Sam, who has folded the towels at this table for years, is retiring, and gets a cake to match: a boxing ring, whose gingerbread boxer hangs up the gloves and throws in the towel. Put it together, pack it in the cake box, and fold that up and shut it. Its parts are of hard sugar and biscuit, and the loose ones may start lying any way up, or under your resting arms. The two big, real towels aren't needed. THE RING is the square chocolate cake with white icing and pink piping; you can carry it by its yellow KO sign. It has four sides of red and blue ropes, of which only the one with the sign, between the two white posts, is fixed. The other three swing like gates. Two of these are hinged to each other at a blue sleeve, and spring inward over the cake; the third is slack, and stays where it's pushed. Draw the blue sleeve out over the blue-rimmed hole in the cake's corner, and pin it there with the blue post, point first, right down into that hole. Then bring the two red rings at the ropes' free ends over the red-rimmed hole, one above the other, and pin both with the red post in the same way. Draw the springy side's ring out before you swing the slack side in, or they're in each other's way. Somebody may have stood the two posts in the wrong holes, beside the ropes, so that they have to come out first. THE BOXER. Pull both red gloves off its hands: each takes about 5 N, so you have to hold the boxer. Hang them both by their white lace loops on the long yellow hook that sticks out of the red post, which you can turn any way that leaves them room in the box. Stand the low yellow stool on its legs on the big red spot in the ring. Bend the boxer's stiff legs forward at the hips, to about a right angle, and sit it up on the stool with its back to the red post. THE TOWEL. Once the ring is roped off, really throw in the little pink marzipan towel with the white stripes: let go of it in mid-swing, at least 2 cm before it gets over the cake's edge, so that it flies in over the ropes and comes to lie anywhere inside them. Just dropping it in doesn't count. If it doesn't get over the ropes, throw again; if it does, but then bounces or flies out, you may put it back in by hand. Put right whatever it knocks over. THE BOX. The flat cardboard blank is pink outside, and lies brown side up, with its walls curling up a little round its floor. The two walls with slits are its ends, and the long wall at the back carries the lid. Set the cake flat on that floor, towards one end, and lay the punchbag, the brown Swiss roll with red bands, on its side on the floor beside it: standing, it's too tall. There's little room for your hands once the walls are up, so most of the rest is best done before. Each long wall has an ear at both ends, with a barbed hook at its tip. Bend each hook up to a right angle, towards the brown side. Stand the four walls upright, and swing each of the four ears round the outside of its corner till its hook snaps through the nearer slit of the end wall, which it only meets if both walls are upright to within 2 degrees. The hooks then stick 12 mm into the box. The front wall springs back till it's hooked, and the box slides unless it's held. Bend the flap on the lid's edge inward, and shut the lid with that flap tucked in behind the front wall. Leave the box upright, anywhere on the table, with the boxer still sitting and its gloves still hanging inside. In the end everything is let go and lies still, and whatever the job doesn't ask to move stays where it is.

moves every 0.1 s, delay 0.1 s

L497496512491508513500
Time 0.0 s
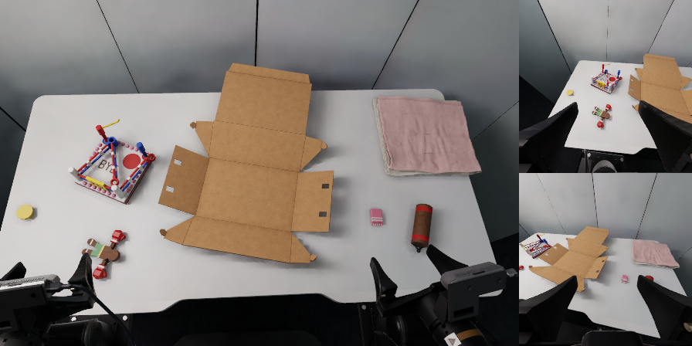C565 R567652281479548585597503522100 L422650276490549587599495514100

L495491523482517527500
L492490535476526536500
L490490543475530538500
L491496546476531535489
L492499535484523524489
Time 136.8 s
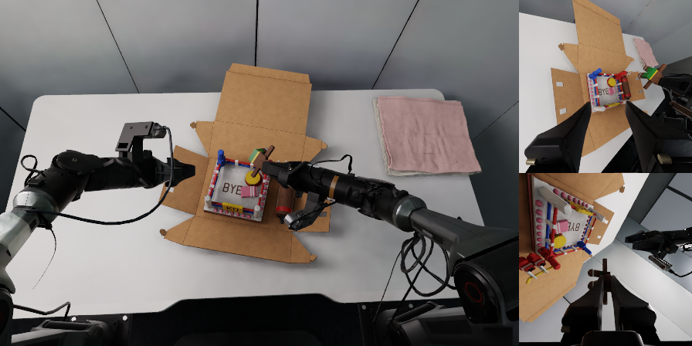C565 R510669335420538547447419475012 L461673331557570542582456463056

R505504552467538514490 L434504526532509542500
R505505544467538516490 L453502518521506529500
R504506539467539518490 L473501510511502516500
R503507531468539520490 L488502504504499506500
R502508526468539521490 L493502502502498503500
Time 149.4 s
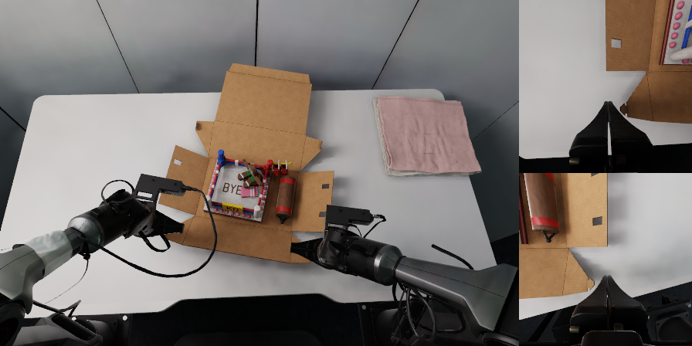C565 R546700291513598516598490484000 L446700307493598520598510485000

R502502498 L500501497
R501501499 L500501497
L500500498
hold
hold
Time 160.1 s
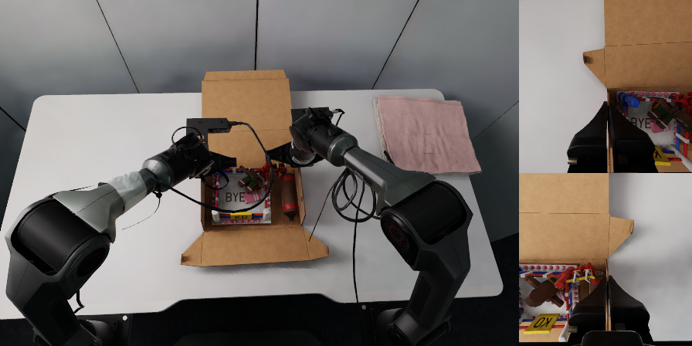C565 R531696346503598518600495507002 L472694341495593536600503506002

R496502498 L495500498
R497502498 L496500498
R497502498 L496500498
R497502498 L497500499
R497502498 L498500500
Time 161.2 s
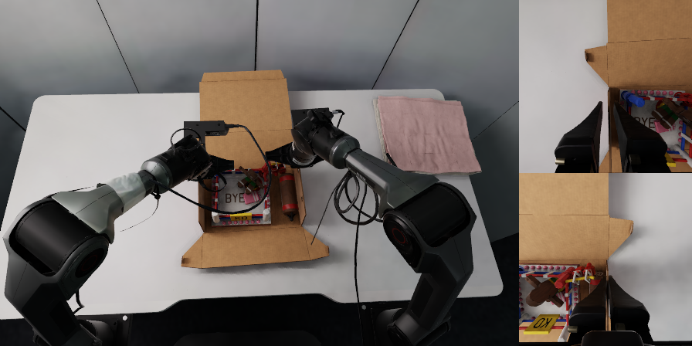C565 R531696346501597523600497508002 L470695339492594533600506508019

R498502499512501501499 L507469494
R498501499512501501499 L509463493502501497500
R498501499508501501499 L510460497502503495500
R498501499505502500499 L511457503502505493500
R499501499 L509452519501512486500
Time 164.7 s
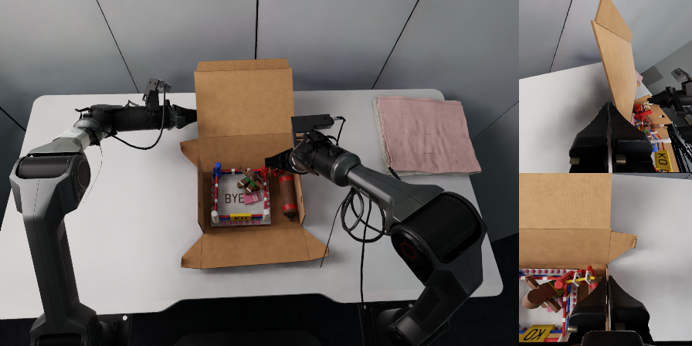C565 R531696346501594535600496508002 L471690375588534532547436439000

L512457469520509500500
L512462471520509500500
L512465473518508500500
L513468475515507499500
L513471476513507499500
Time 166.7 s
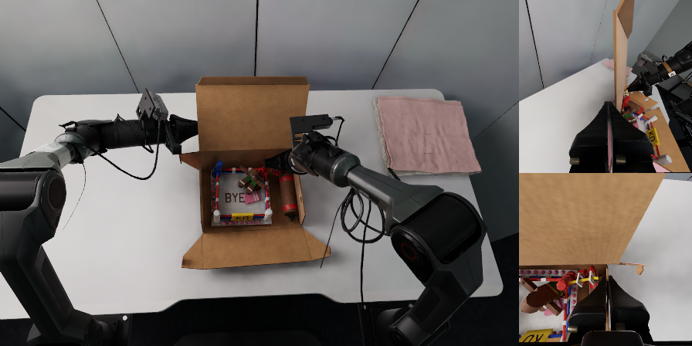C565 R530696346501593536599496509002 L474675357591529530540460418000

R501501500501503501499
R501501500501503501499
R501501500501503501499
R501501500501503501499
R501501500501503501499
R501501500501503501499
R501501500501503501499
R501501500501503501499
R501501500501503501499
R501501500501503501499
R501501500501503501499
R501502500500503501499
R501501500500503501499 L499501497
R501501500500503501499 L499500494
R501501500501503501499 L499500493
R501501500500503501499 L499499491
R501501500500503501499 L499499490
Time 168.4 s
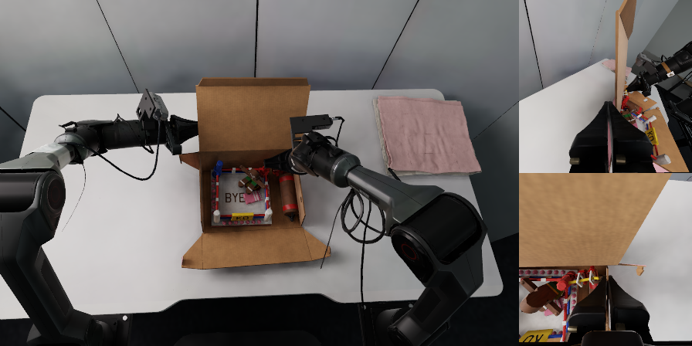C565 R530696346501593536599496509002 L475675356591529530540459418000

L499499491
L499500494
L499500496
L499500497
R501501500500503501499 L499500497
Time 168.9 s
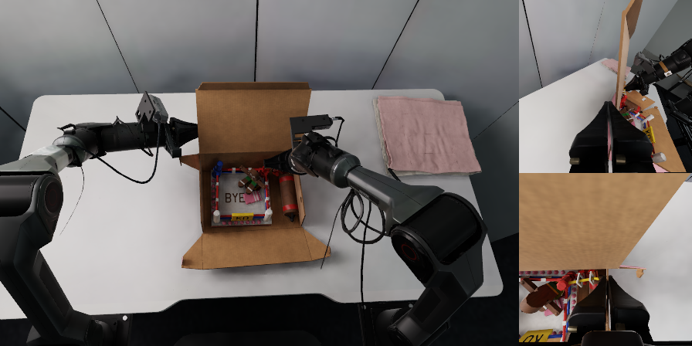C565 R530696346501593536599496509002 L475674355591530530540460418000

R501502500500503501499 L500500497
R501502500500503501499 L500500497
R502502500500503501499 L500500497
R502501500500503501499 L500500497
R502502500500503501499 L500500498
R502502500500503501499
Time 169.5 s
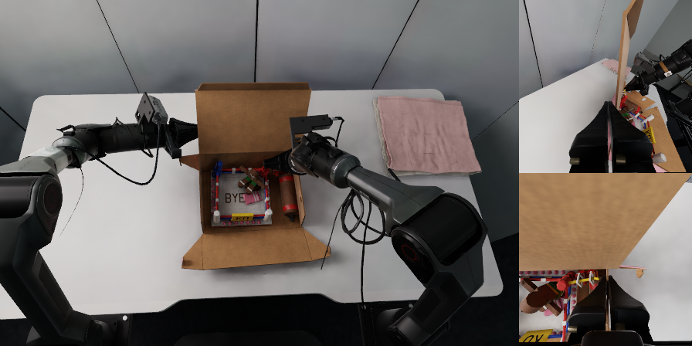C565 R530696346501593537599496510002 L475674354590530531541460418000

R502502500500503501499
R502502501500503501499
R502502501500503501499 L500500496
R502502500499503501499 L500499494
R502502500499503501499 L500498492
R503502501499504501499 L501497490
R504502501499504501499 L502496490
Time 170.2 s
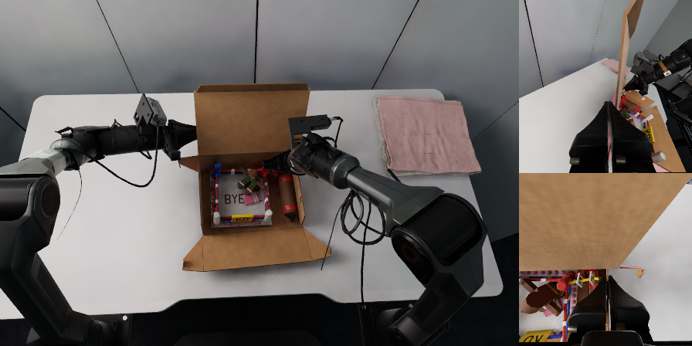C565 R529696345500593537599495512002 L474673353590530531542460418000

R504502501499505501499 L503496489
R504502501499506502499 L503497492
R505502501499506502499 L503498494
R506502501499506502498 L503499495
R506502502499506502498 L503499496
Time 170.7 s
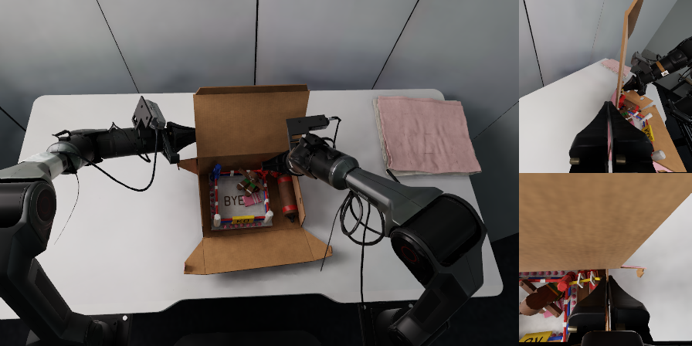C565 R528696345499593537599495513003 L474672351590530532542461418000

R506502502499506502498 L503500496
R506502502499507501498 L503500496
R506502502499507501498 L503500496
R506502502499507502498 L503499496
R506502502499507502498 L504498493
R506502501499506501498 L504497489
R506502501499506501498 L504496486
R506502502499506501498 L504496486
R506502502499506501498 L504498488
R507502502499506501498 L503499491
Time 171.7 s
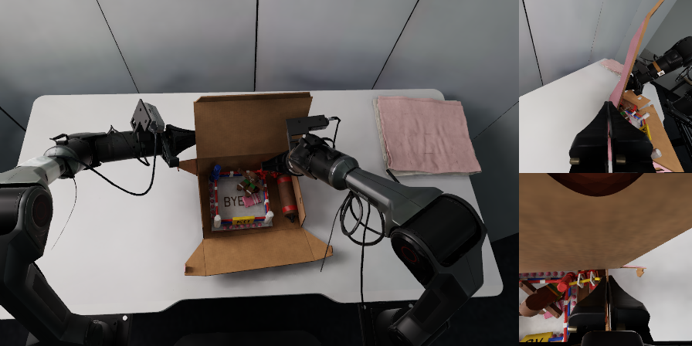C565 R528696345499593537599495513003 L474671348590530532543461418000

R507502502499506501498 L502502494
R507502502499506501498 L501504497
R507502502499506501498 L499507500
R507502502499506501498 L498510503
R507502502499506501498 L497512505
R506502502499505501498 L496512506
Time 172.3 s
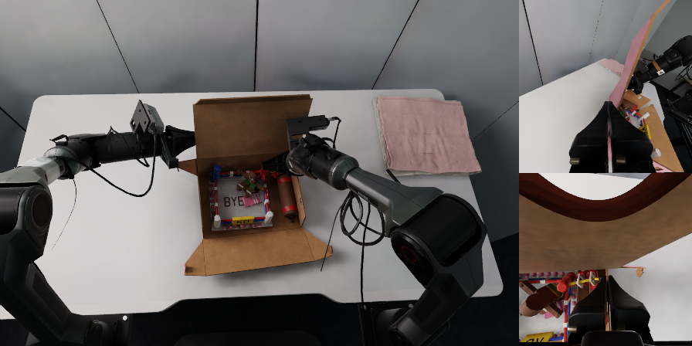C565 R529696345500593537599496511003 L473673349590530532542462418000

R504501501500504501498 L497510505
R503501501500503501498 L497509504
R502501501 L496508503
L496507502
L496506501
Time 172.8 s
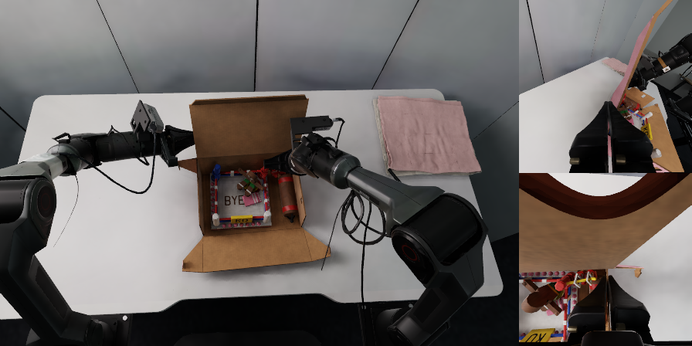C565 R530696345500593536600497508003 L472676351590530532543461418000

L497505500
L497505500
L497504500
L497503500
L498502500
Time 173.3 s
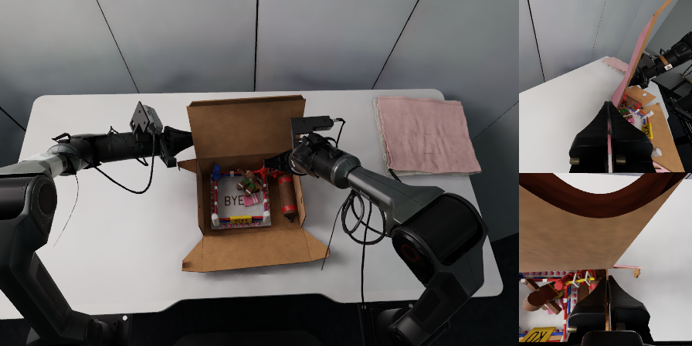C565 R530696345500593536600497508003 L471677351590530532542461418000

L498502500
L498502500
L498502500
L498502500
L498501500
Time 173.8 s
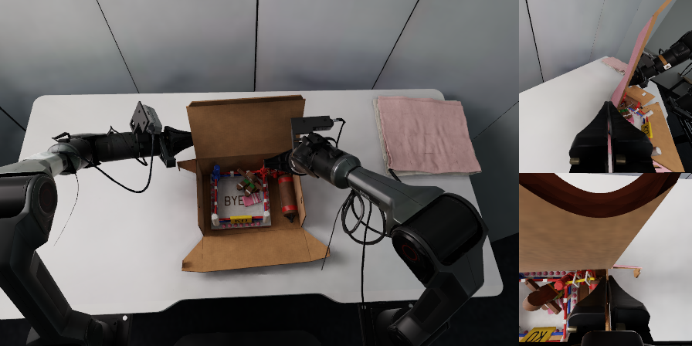C565 R530696346500593536600497508003 L471677351590530531541461418000

hold
hold
hold
hold
hold
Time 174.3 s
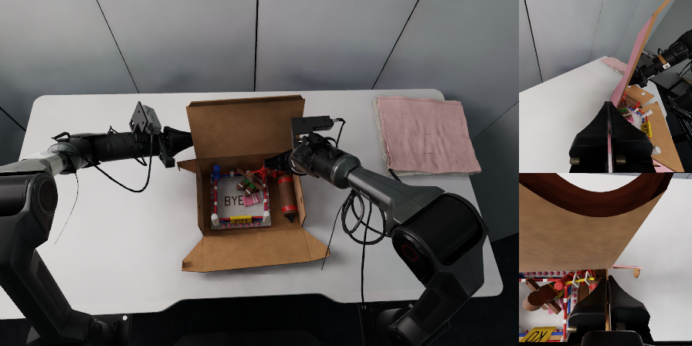C565 R530696346500593536600497507003 L471678351591530530540460417000

L494502505
R499499500 L489504510
L479504506499499502500
R499499500 L470501502498498505500
L464498497497499506500
L462494494497499507500
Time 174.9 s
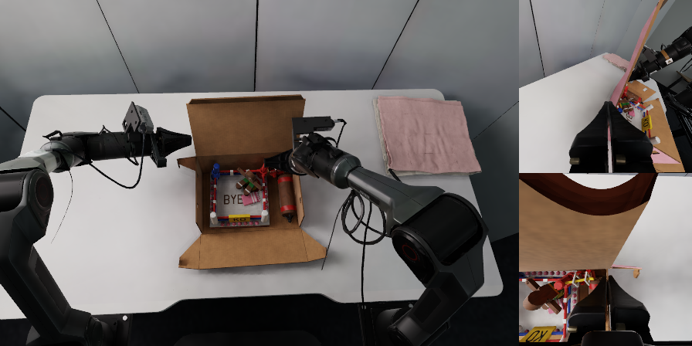C565 R530696346500593536600498505003 L463681351589535528541459419000

R499499500500497499518 L479500484493500514514
R499499500500498499518 L497508474488502521508
R499489497500497498512 L507518469486500529540
R499476495501495498500 L507528471488497535540
R499468492502495498500 L498525489495493528540
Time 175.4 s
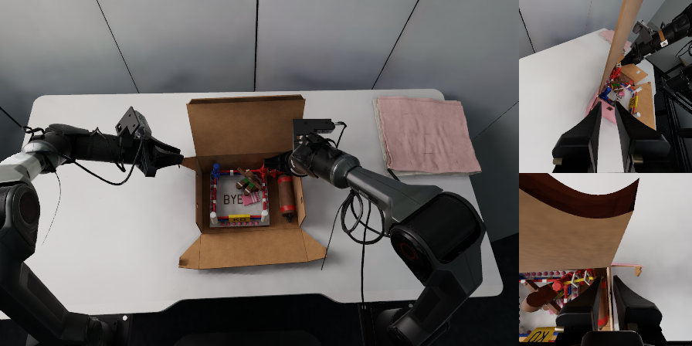C565 R530697344501594534600499502020 L463682337580559511544455422041

R498462491502495499500 L491516505501492518536
R498463492501493500500 L488509514504491510522
R499465494500491501500 L489506517506492507508
R503470497497483505500 L489505518506492506500
R507475500494476508500 L489505518506492506500
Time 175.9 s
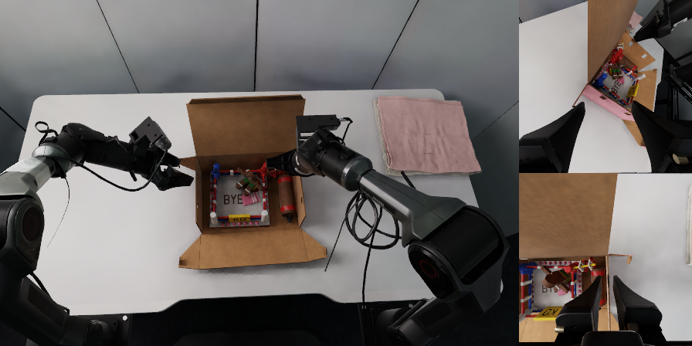C565 R531687340497595531600500508020 L464685334573568509549457424077

R509480503494470512514 L490504516506493505500
R507483504496467515514 L492504513505494504500
R504486506501466519521 L494503510503495503500
R502488508505467521515 L497502507502497502500
R502492511511469522522 L499500504
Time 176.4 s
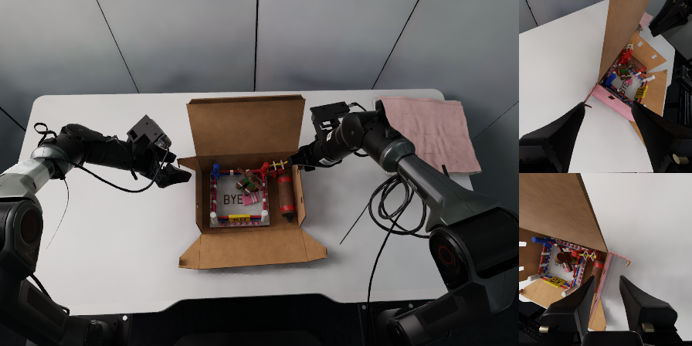C565 R535684342466593516587525542047 L461687337569571516555463425077

R503498511513470523516 L500500502
R505506512517474523523
R506510514520477523516
R503506508516484516507
R499499504511489508500
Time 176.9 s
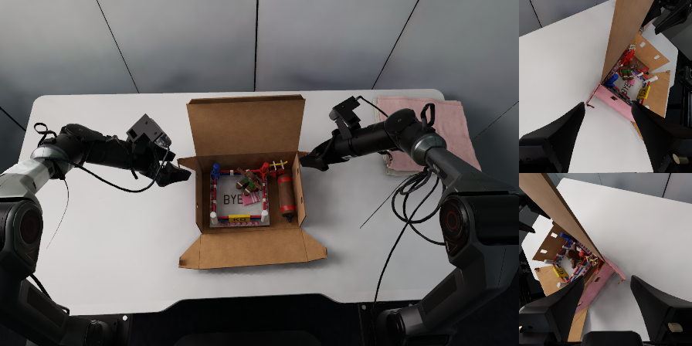C565 R539688348435574517562539568078 L461687338569571517556463426077

R496494499506493503500
R495493497504494501500
R495494497503495500500
R495495497503495500500
R496495498502496500500
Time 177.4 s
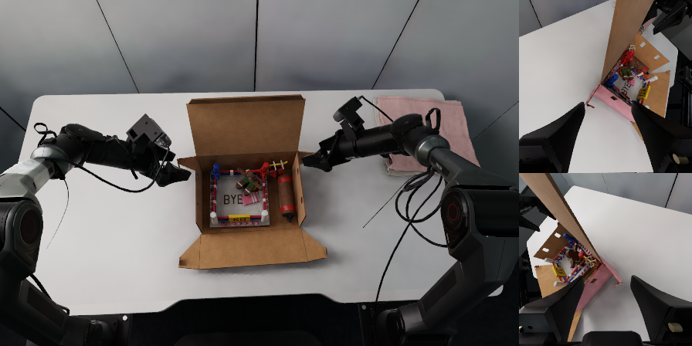C565 R539688348433572517559538571078 L461687338569571517556463426077

R497495499502497500500
R498496500
R500496501
R500497501
R500497501
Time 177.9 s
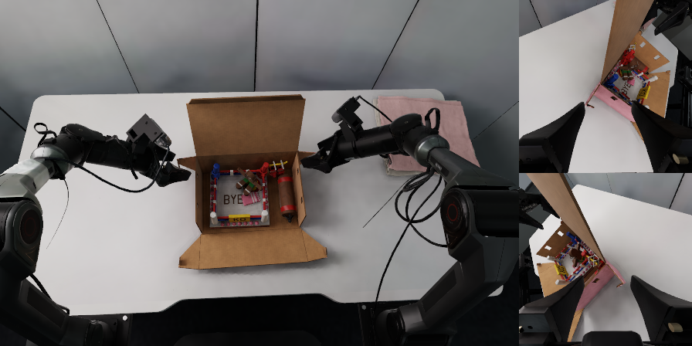C565 R538687347432571516557538573078 L461687338569571517556463426077

R500498501
hold
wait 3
R494508503499501499500 L507507505499501500500
R487515505498502499500 L513514510498503501500
R486518504496505498500 L516516510497500503500
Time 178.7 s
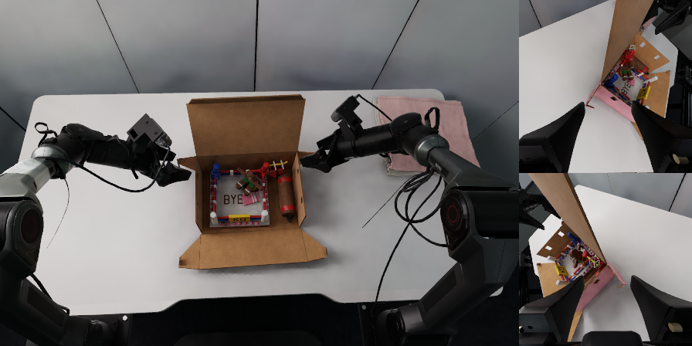C565 R536687348432572516557537574078 L463688339569571515555463425077

R488519502494508497500 L516516507496496504500
R493514498493512495492 L511512501495489506492
R496511494493515494492 L508508497494484507492
R499510492493517492492 L505507495494480508492
R500508493494518491500 L505505493494479509495
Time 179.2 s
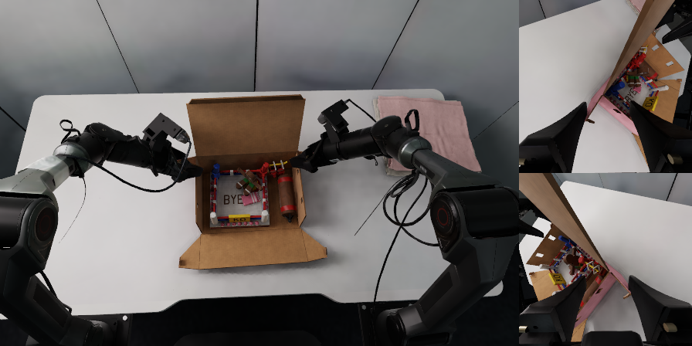C565 R532691348440577521569536563068 L467691341560577522569464437068

R499508494494520490493 L506505495495476510493
R499509494495522490495 L506505497496473511495
R499509496497524489491 L506504499498472511492
R499509497498524488493 L505504501499472511494
R499509497500524487489 L504503501500475511489
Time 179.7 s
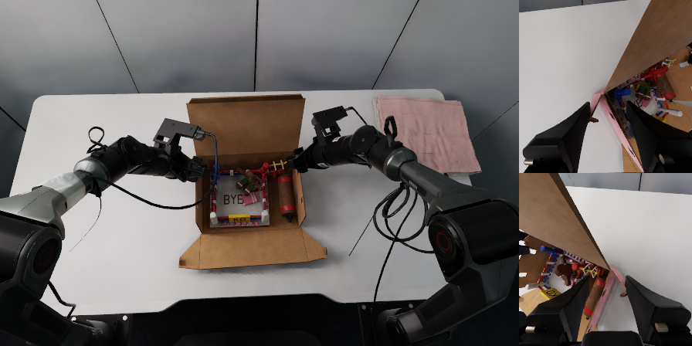C565 R531692347460586533588526539056 L470693340538586535591473468056

R500507497500517491492 L502502501501481509491
R500507498501517491500 L502501502502481509500
R501507499502516489489 L501500504503479511491
R501506500503520487489 L501499506504476513491
R502505502503516488477 L500500507504481513476
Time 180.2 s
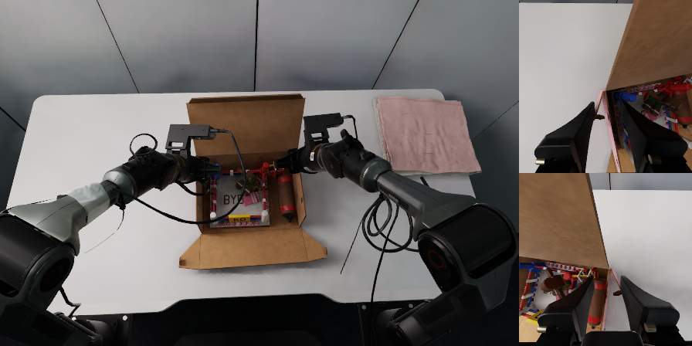C565 R531693346484589542598509517038 L470694340512590543599489496040

R501505503502512490482 L500500507503487512480
R500505502501505495481 L502499506502494507481
R497504502500502498489 L504499505502498503489
R495504501500500500495 L506499505502500500494
R497505501 L505499504
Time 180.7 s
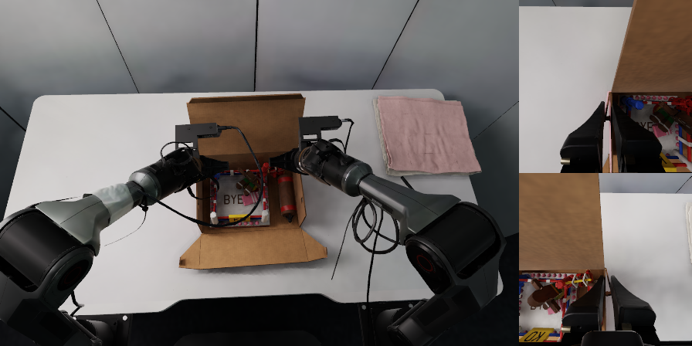C565 R532693347497589545600500507011 L469694340497590544600499509011

R497505501 L504499504
R497505501 L504500504
R497505501500499501489 L504499504502501500489
R497504501500499501489 L504499504501501500489
R500504500 L502499503
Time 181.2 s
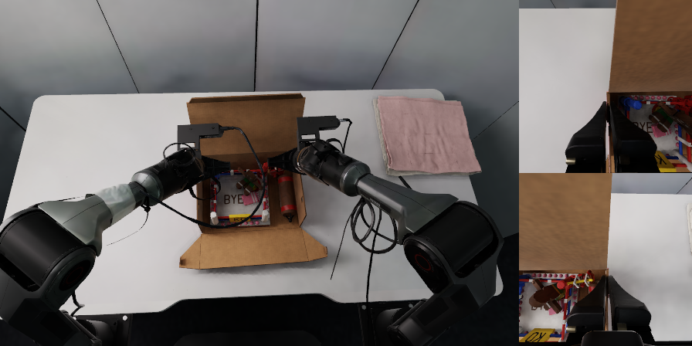C565 R531693347496589545600500508005 L470694341497589545600500508005

R500503500 L501499503
R500503500 L501500503
R500503500 L501500502
R500503500 L501500502
R500503499
R500503499
R500503499
R500503499
R500503499
R500503499
R500503499500500500516
R500503499500500500516
R500502499499500500511
